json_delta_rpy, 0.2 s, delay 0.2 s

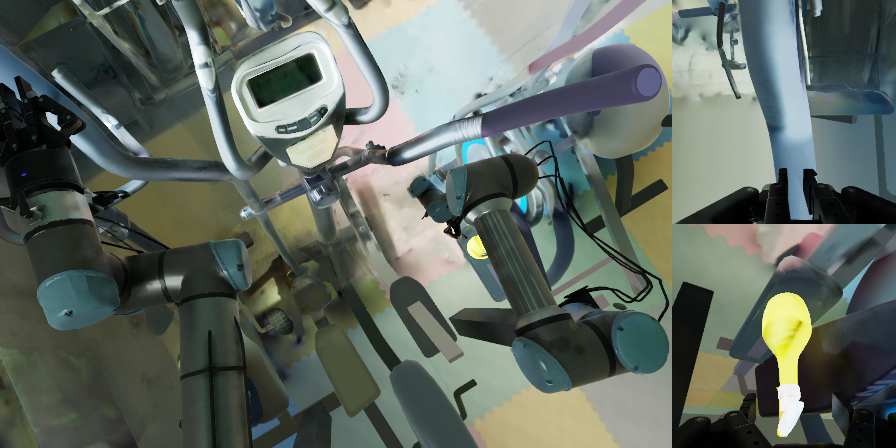R 341 -511 424, -71 -41 -57, 48 -88 4, 70. L 812 290 1541, 99 -10 -9, 10 100 0, 18. Camera 359 74 2074, 16 -10 -98, -52 -85 0

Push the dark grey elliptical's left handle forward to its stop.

{"left": {"position": {"x": 1.1, "y": -0.6, "z": 0.1}}}
